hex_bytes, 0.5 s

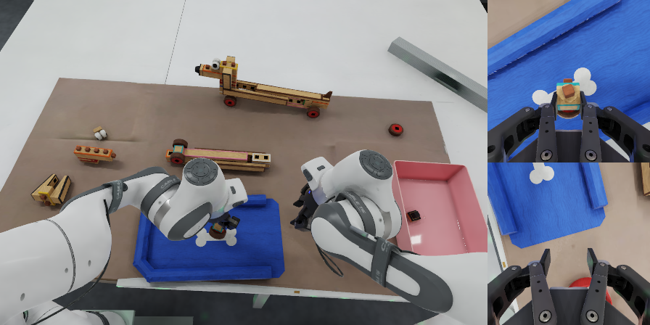R 166 829 325, -29 95 7, 25 0 97, 55. L -55 891 317, 6 100 3, 90 -4 -44, 32. Camera 975, 2 86 51, 100 -2 0

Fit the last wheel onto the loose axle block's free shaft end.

7FD7FC8018008008005CE82186F8157E1623404FFF
